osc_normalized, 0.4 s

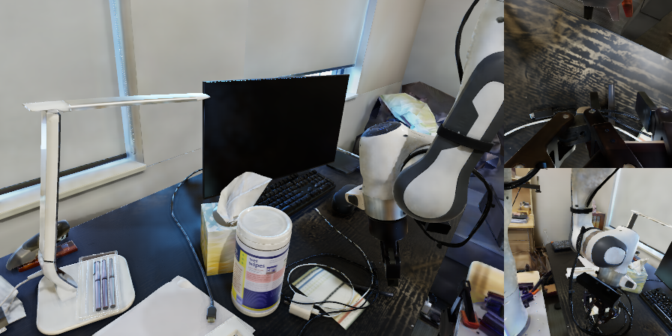R 275 -92 63, -29 -11 -95, -38 93 0, 41. Camera 238 546 575, 51 -73 -46, -79 -60 8

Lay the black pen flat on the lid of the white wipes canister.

[0.001, 0.017, -0.197, -0.001, -0.002, 0.014, 0.36]
